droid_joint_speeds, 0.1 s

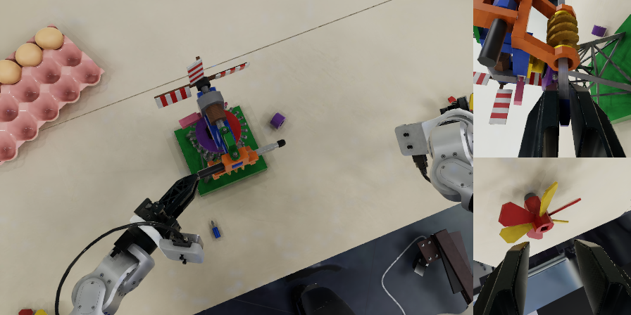R joints -56 -83 70 -4 -24 50 54, 286 -392 77, 29 -62 -73, 93 1 36, 35. L joints -39 53 -43 12 29 -36 10, 324 58 111, 52 -85 -11, -25 -3 -97, 8. Camera 141 53 829, 26 -9 -96, -33 -94 0

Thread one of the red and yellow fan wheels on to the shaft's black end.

[0.72, -0.16, -0.57, -0.45, 0.69, 0.31, -1.16, 0.80, 0.00, 0.00, 0.00, 0.00, 0.00, 0.00, 0.00, 1.00]
